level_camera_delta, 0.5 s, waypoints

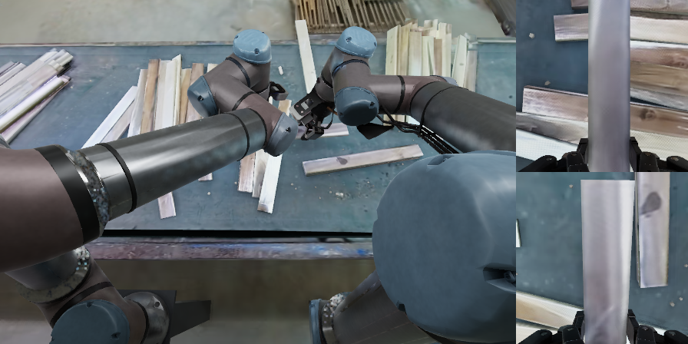R 135 654 454, -21 98 -1, 7 0 -100, 45. L -13 653 442, 1 100 0, -8 0 100, 45. Camera 767, -1 90 43, 100 1 0

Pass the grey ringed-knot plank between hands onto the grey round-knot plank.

R500500500500499500460 L500500500499499500511
